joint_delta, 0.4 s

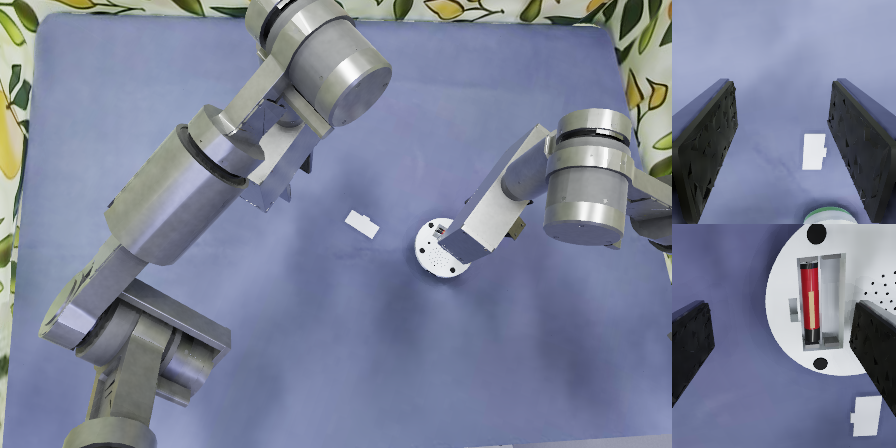R joints 154 -112 28 62 48 -106 25, 470 -4 61, 4 2 -100, -71 70 -1, 64. L joints -137 -89 135 -89 -42 119 -108, 535 234 111, -4 -5 -100, 78 -62 -1, 40. Camera 293 271 757, 26 -13 -96, -11 -99 10

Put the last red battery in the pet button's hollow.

R469506655549330434686500 L500500500500500500500499
